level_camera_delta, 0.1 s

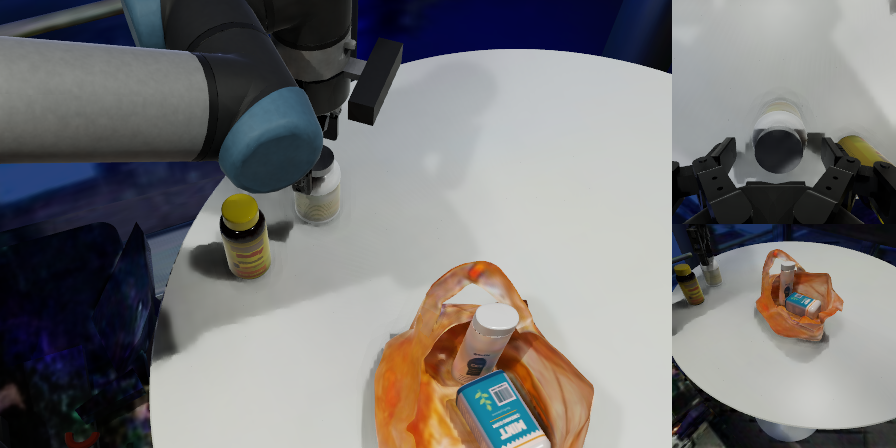R -23 636 526, 0 100 0, -34 0 -94, 76. Camera 730, 0 83 56, 100 0 0

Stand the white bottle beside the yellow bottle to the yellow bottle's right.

R499513500500500501499
